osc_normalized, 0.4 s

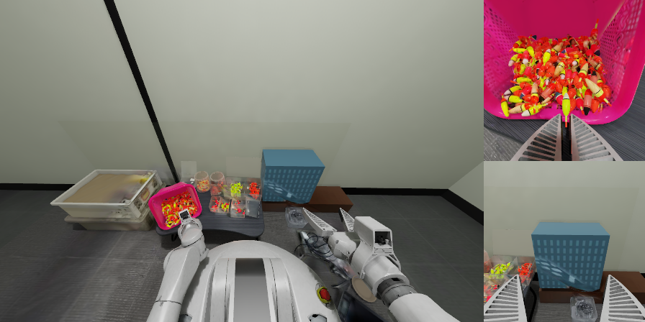R 335 -263 306, 93 0 -36, -1 -100 0, 119. L 465 323 28, 64 42 -64, 55 -84 0, 10. Base. Camera 41 24 745, 81 0 -59, 0 -100 0

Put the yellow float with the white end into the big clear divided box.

[0.000, 0.000, 0.000, 0.000, 0.000, 0.000, -0.98, 0.002, -0.006, -0.002, -0.005, -0.004, 0.007, 0.99, 0.000, 0.000, 0.000]
